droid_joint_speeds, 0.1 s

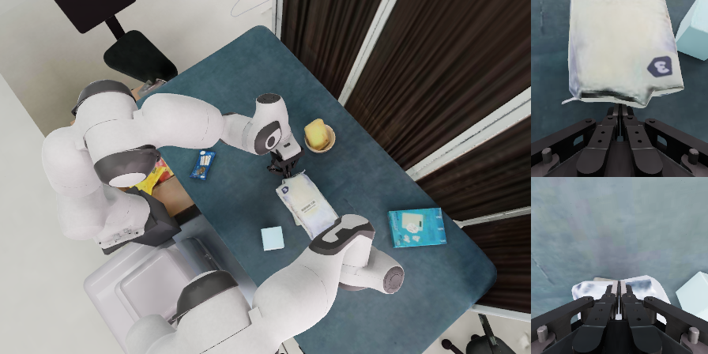R joints 5 23 -11 -122 46 132 7, 556 -224 97, 1 47 -88, -100 4 1, 1. L joints -18 25 5 -119 -48 137 71, 550 43 93, -6 -47 -88, -100 4 5, 1. Camera 311 -193 1189, 15 24 -96, 84 -54 0

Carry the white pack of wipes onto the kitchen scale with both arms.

[-0.05, 0.17, 0.04, 0.06, 0.09, 0.06, -0.12, 1.00, 0.03, 0.15, -0.03, 0.04, -0.08, 0.06, 0.11, 1.00]
